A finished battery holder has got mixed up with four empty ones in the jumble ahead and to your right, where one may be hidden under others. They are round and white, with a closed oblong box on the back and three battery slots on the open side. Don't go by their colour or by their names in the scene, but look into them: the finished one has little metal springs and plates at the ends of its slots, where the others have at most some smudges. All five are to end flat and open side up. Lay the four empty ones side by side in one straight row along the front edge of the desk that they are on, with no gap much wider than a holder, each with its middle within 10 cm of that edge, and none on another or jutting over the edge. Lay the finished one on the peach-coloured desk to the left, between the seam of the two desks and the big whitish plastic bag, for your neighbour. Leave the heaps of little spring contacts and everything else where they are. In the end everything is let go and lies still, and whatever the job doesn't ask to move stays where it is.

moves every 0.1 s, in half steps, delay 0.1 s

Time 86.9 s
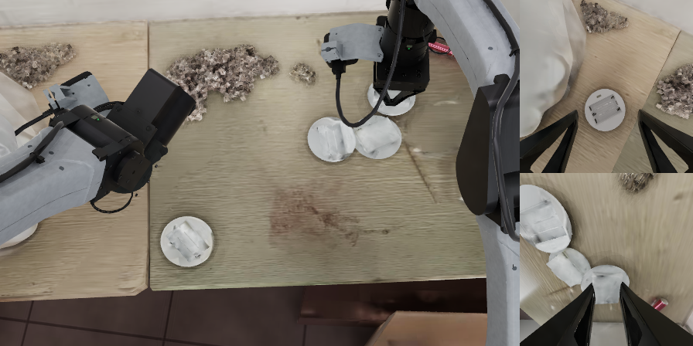C569 R546707358502600491508509599036 L449702334468584544582502557081

R500476506506502500490
R500478504506502500490
R500480504506502500490
R500480504506502500490
R500480504506502500490
R502480504506502500490
R502480504506502500490
R502480504506502500490
R500480504506500500490
R500480504506500500490
R500482504
R502484504
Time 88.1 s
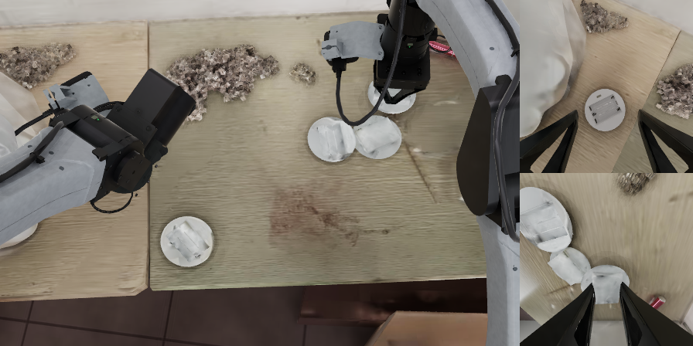C569 R546706359502600491508508599036 L449702334468584544582502557081

R502486502
R502488502
R500490502
R500494502
R502494502
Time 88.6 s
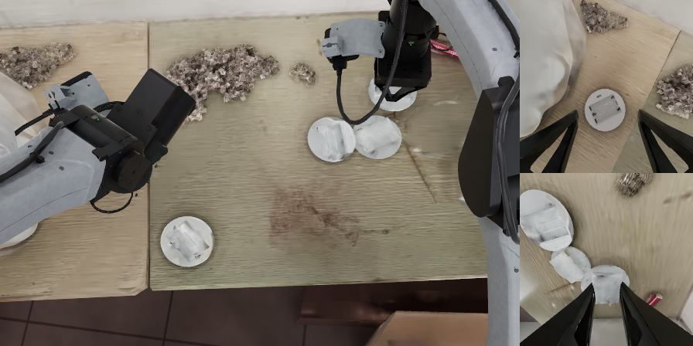C569 R546705359502600493508507599036 L449702334468584544582502557081

R502494502
R502494502
R500494500
R500494502
R500496502
R502496502
R502494502
R496472498504502506490 L522490503501506488510
R490450496507502514490 L544480504501512476510
R477436487516504535490 L588460512504524452506
R463434476524506553490 L623440518507534434500
R455446476531510569490 L647428523508542420500
R446458494541510578490 L661422527508546414500
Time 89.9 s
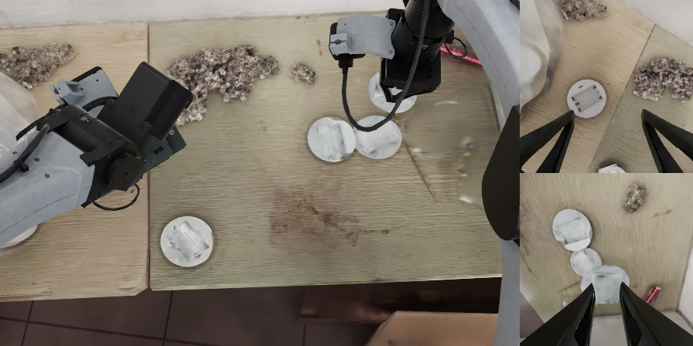C569 R544696354488599498510503599036 L459699334490588546585484550091

R436464505544510584490 L669418530508548412500
R429464513548510586490 L673410532510548408500
R425456517550510590490 L663408531512550406500
R427446517552510590490 L653410531514550407500
R431436521554510589490 L631426530514548407500
